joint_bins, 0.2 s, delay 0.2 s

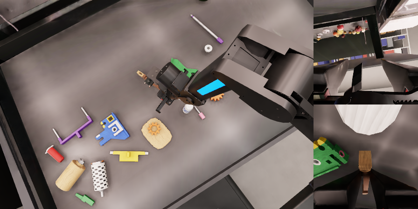R joints 17 163 82 15 0 0, 440 -110 47, 37 11 -92, -30 95 -1, 13. L joints 3 32 18 -6 5 13, 277 249 476, 93 -4 -35, 11 98 16, 68. Camera 298 22 767, 16 -11 -98, -58 -81 -1

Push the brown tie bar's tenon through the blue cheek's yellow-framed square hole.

119 126 134 105 104 66 0 129 194 170 117 139 167 174
